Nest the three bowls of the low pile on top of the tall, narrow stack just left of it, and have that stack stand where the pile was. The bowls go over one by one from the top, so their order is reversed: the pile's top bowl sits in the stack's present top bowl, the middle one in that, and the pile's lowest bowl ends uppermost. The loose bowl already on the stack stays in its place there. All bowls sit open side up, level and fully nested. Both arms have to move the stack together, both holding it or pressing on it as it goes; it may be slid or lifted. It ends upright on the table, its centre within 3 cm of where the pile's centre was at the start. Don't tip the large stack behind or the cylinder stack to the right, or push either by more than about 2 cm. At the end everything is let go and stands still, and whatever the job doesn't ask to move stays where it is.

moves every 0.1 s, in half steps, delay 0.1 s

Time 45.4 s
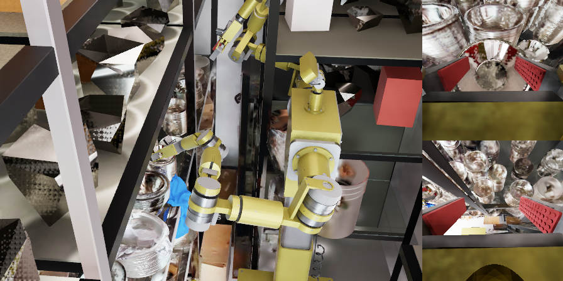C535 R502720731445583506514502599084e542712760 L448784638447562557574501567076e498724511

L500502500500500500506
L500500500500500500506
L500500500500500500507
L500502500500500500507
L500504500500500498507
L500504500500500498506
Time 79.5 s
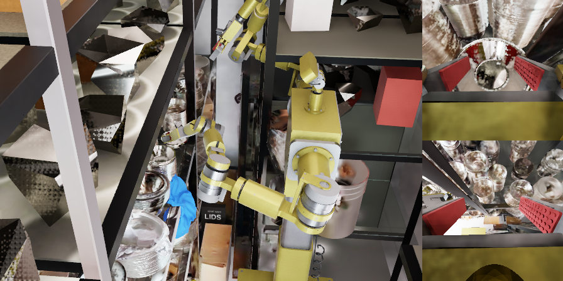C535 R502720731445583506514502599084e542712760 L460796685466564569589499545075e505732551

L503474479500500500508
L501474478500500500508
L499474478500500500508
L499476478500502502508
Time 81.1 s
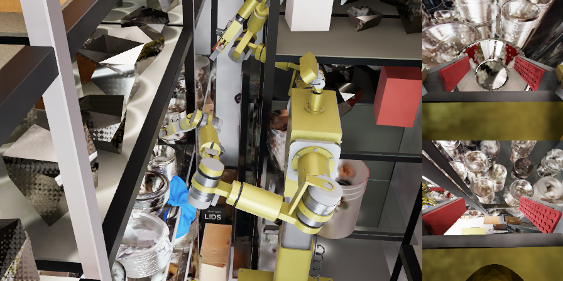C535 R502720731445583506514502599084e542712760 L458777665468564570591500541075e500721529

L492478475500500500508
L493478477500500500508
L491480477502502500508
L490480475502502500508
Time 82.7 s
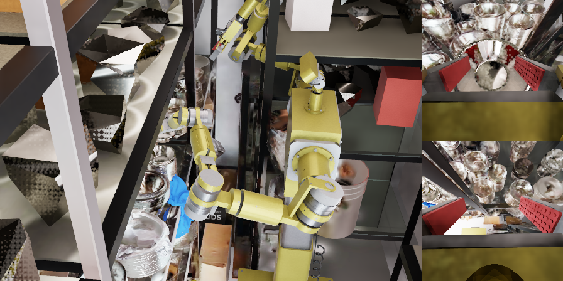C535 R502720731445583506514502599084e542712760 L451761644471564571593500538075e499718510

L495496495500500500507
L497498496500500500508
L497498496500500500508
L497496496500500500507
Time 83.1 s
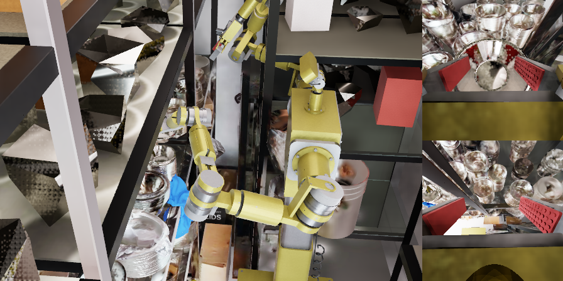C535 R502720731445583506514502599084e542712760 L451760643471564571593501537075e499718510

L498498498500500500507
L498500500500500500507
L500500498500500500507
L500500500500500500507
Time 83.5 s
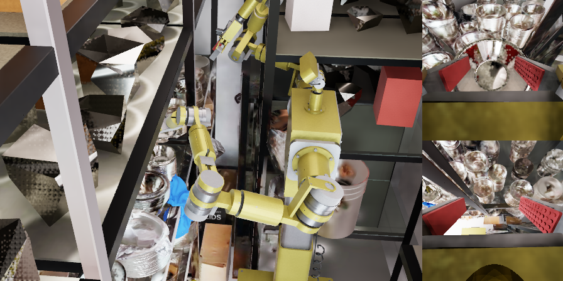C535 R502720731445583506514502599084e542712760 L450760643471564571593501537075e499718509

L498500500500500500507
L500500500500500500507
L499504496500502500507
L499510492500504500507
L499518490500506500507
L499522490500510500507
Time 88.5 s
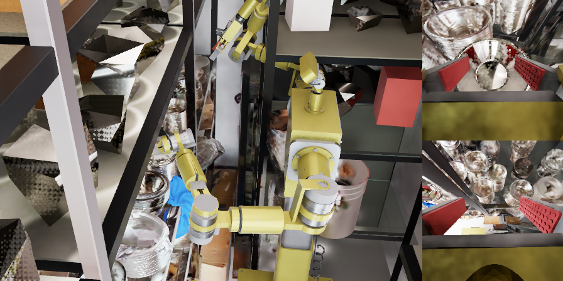C535 R502720731445583506514502599084e542712760 L450784639485564576598500519076e496736505

L500504500500500500507
L500500500500500500507
L500500500500500500507
L500502500500500500507
L500500500500500500507
R500500500500500500460 L500500500500500500460
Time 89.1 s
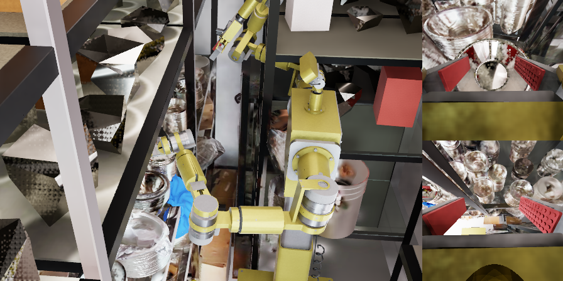C535 R502720731445583506514502599084e542712760 L450784639485563576598500519076e496737505

R500500500500500500460 L500500500500500500460
R500500500500500500460 L500500500500500500460
R500500500500500500460 L500500500500500500473
R500500500500500500465 L500500500500500500492
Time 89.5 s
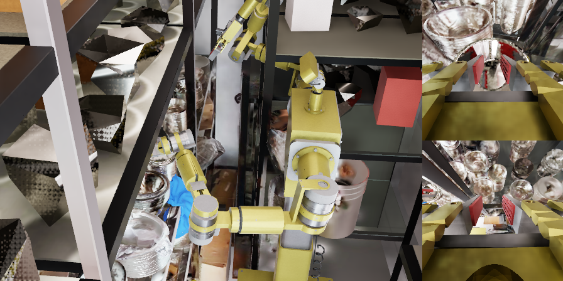C535 R502720731445583506514502599021e542712760 L450784639485563576598500519021e496737505

R500500500500500500479
hold
hold
hold
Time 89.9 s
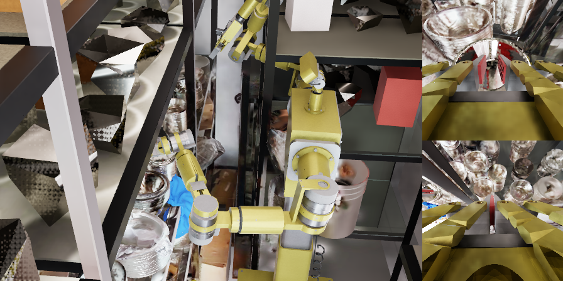C535 R502720731445583506514502599000e542712760 L450784639485563576598500519021e497736504

L501478482496502503540
L505456463493506505540
L505450451493506505540
L506452443493506505533
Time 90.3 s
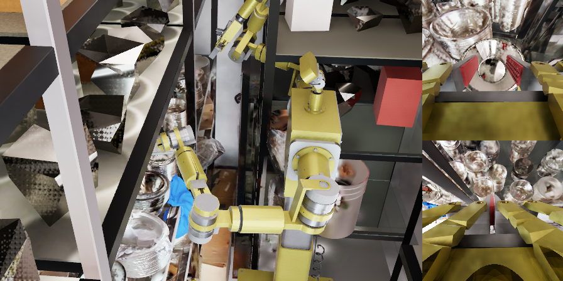C535 R502720731445583506514502599000e542712760 L451778632486567573599503516063e497732501

L507450436493506505520
L507450432493506505511
L504458445493506505500
L504466457493506505500
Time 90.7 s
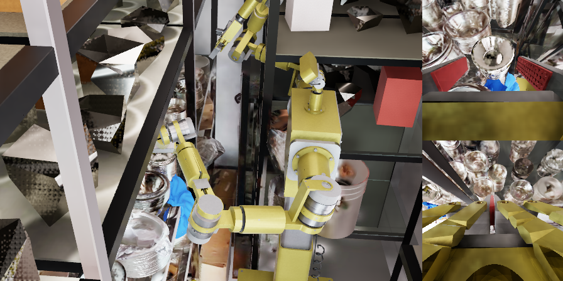C535 R502720731445583506514502599000e542712760 L453768619487571570599508510081e499727494

L503480477497502505500
L499494496
hold
hold
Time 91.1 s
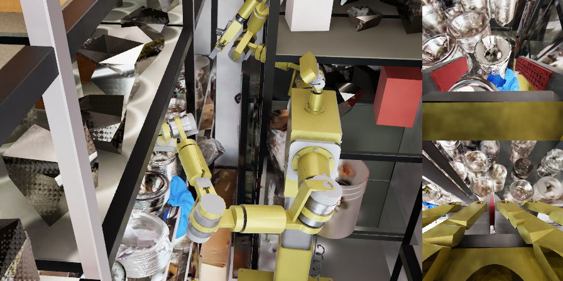C535 R502720731445583506514502599000e542712760 L453765616486571569599510509081e500725492

hold
R500506484498492498500e495506497
R503520437493470495500e484520488
R516534383487442492500e470536476
R539538347481424491500e461554465
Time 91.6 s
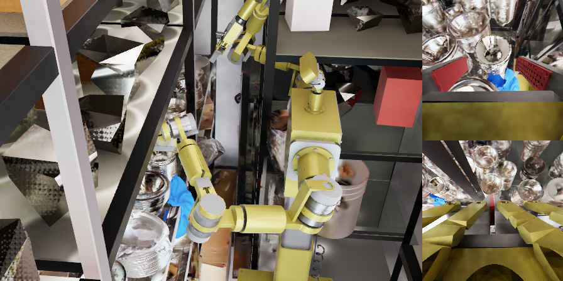C535 R503724717449585489490507599000e538717757 L453765616486571569599510509081e500725492

R568534333475412491500e457564455
R594524337469408494500e459572451
R612510361467414497500e465572450
R611496398469426498500e473564453
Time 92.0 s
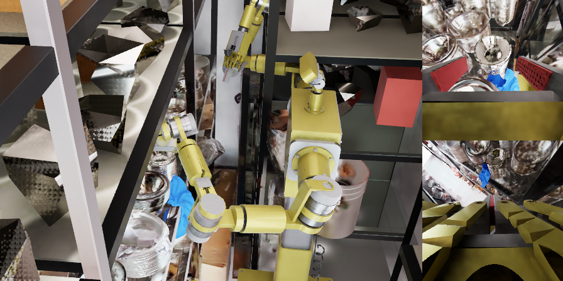C535 R523729682476579443431527567000e531730748 L453765616486571569599510509081e500725492

R594490432474444500500e483550462
R558494466484466500500e491532477
R521498489494488499500e497512492
hold
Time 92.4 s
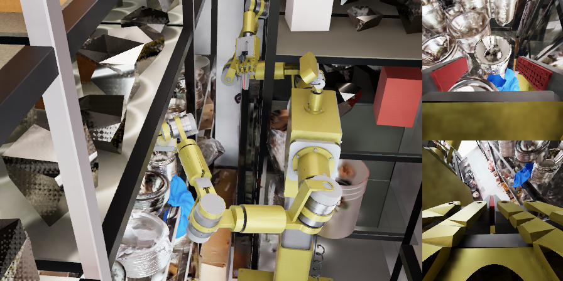C535 R536728673495571430416535541000e528738742 L453765616486571569599510509081e500725492

hold
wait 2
R495500495500502498500e500502500
R481502478497506490500e500508500
R462508457495512480500e498518500
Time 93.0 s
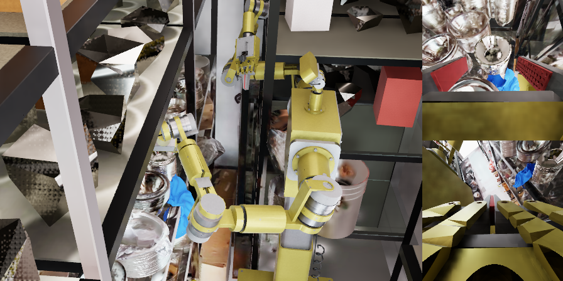C535 R535728671495570429418538542000e527740742 L453765616486571569599510509081e500725492

R439518440496518474500e498522500
R415534429496524472500e498528498
R394554424498530472500e497534496
R378582422503532475500e497536496
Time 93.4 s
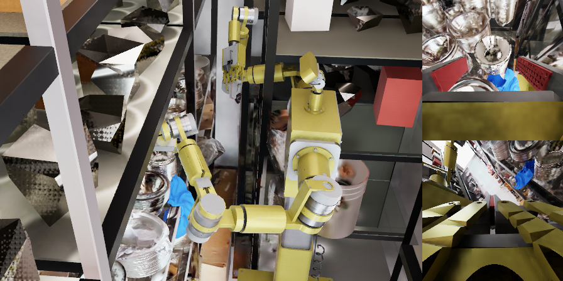C535 R516734655496568427436555554000e527745742 L453765616486571569599510509081e500725492

R367610428505532481500e499540494
R366634440510532484500e499544492
R376648451513530492500e501542490
R394652464514524498500e503542492
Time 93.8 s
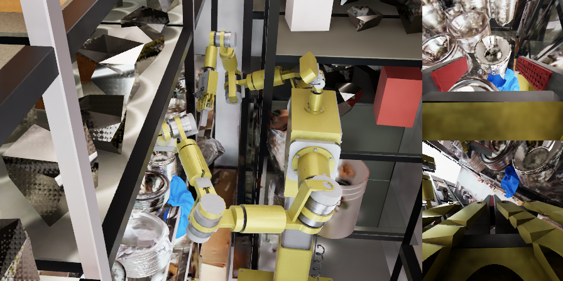C535 R486761641485573433458557571000e527754740 L453765616486571569599510509081e500725492

R414646476516518502500e503538492
R435626485515512504500e503530492
R458594492511506505500e503524494
R477556497506504503500e501514496
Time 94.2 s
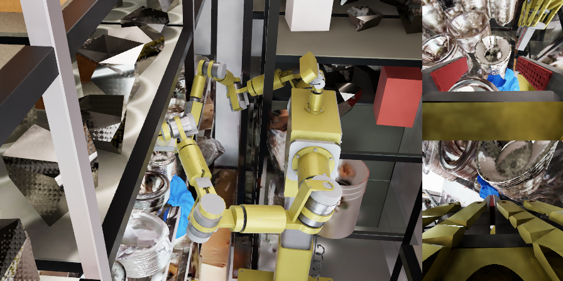C535 R471787637477578442464548580000e527760739 L453765616486571569599510509081e500725492

R494522499e500504498
hold
hold
hold
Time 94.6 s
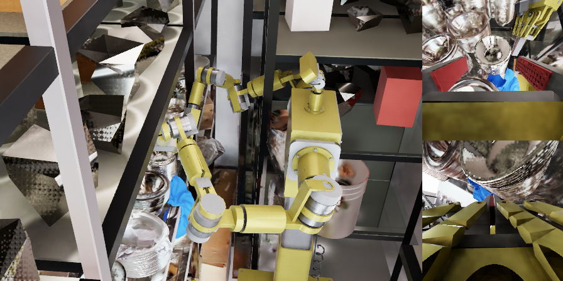C535 R470790636476579443464547581000e527762738 L453765616486571569599510509081e500725494

hold
L496506501498502498500e497498510
L488526504492506499500e494496527
L483548510486508498500e491494550
L482566513480512499500e490494570
L482574513478516499500e492494584
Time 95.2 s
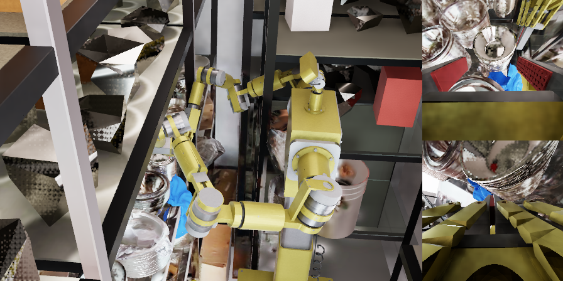C535 R470790636476579443464547581000e527762738 L450775617491578561599510501081e499724503

L484576512476518499500e495494596
L488570512476518499500e502496601
L494558513480520501500e508498598
L496544513484520502500e512500587
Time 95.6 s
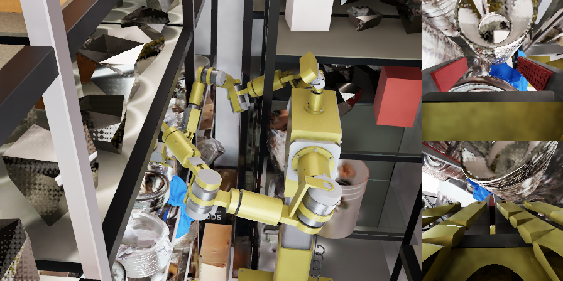C535 R470790636476579443464547581000e527762738 L447791619499588548598509484081e499723522

L500530512486516504500e514502575
L501520510490512503500e512502555
L501510506496508501500e509502533
L501502504e504500512
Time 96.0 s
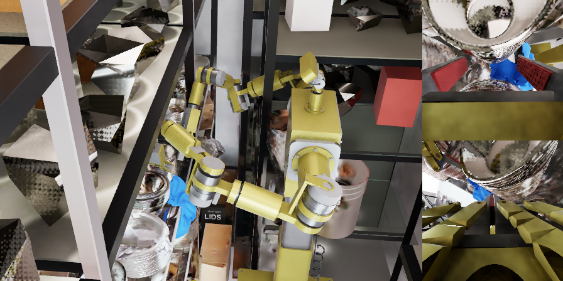C535 R470790636476579443464547581000e527762738 L447795621502591541596510474081e501723535

hold
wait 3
R498500500 L500500502
R496500501 L501502504
R496500499 L503502504
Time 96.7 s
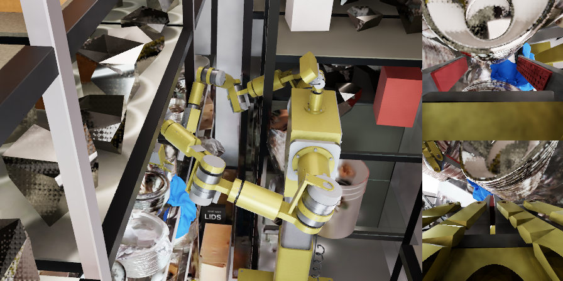C535 R469790637476579443465547581000e527762738 L447795621502591541596509474081e501723536

R496500499 L501502504498498502500
R496500501 L501502504
R500500500 L500500500
L500500500
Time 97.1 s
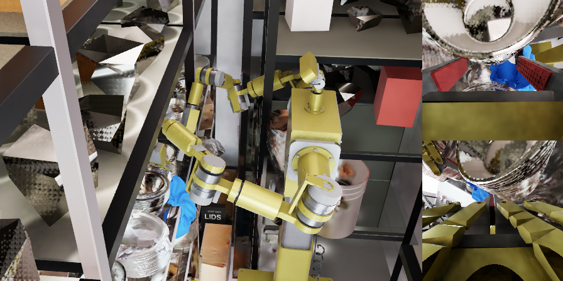C535 R469791637476579444465547581000e527762738 L447796622501592540596510475081e501723536

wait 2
R498502502 L502502502
R499504504 L503504504502502498500
R501502510504500499500 L503504510504502499500
R502500512 L502504518
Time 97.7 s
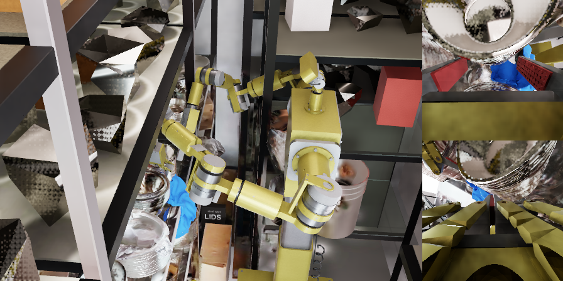C535 R469791637476579444465547581000e527762739 L447796623501591541596510474081e501723536

R504500518504502501500 L505502520504500501500
R504500526506502503500 L506502527506500501500
R502500518e504510501 L504502516
R504500518502502502500e504512499 L504502518504500501500
